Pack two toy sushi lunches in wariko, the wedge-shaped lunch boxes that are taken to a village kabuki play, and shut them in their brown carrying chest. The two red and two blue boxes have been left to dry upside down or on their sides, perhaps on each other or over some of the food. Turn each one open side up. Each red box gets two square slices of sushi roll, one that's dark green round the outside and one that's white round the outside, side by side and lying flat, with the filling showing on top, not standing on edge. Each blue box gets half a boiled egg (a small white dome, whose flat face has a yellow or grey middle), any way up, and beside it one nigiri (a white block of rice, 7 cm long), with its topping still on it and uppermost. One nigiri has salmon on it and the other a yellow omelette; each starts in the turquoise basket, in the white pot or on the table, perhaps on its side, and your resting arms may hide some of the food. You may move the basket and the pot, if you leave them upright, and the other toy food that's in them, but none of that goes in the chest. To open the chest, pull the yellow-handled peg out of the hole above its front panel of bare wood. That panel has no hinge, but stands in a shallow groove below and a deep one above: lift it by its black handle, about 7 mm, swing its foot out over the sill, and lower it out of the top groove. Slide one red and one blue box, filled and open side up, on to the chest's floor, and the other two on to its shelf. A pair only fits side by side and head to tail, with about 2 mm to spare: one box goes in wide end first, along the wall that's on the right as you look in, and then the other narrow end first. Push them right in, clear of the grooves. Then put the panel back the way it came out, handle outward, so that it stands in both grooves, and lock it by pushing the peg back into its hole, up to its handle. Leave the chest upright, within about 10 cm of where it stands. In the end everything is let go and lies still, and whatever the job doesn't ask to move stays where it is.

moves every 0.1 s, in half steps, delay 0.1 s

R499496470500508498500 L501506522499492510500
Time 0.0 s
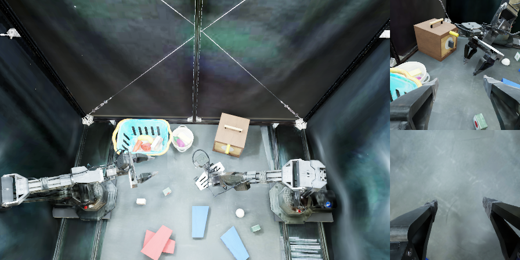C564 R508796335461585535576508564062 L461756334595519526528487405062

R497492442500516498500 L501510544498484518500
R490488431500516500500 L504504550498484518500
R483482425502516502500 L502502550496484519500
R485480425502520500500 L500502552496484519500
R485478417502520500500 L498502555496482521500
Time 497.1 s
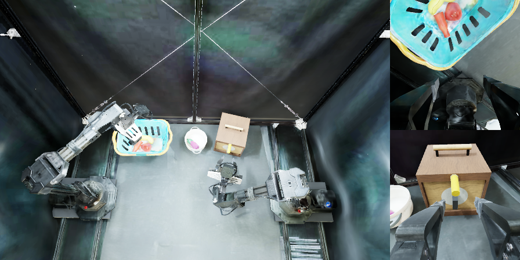C564 R542775351527520594596500473039 L430750361498600497574500433062

R486510485
R486508483
R486508483
R486508485
R486508485
R486508483
R486508483
R486508485
R486508483
R486508483
R486508485
R486508485
R486508483
R486508483
R486508483
R486508485
R486508485
R488506487
R491506491
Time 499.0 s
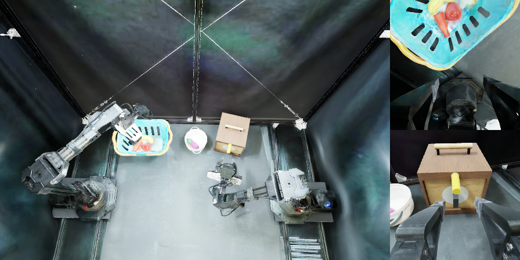C564 R541775351526520594596500474039 L430750361498600497574500433062

done
